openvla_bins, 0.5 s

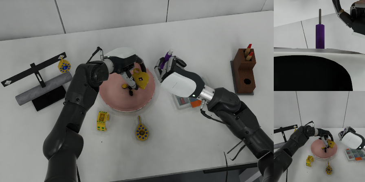R 96 -102 1077, -22 -62 76, -96 2 -27, 15, tips -57 136 171, -53 173 165, -41 122 106, -58 127 97, -85 124 93. L 10 -41 1172, 47 66 58, 39 -75 54, 60, tips -4 111 189, -5 192 182, 5 124 115, 23 129 113, 45 130 116. Camera 1093, 0 -46 -89

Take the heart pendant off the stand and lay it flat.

169 129 133 124 153 166 0 128 128 128 128 128 128 128 128 128 128 128 128 128 128 128 130 131 114 136 162 98 111 128 128 128 128 128 128 128 128 128 128 128 128 128 128 128
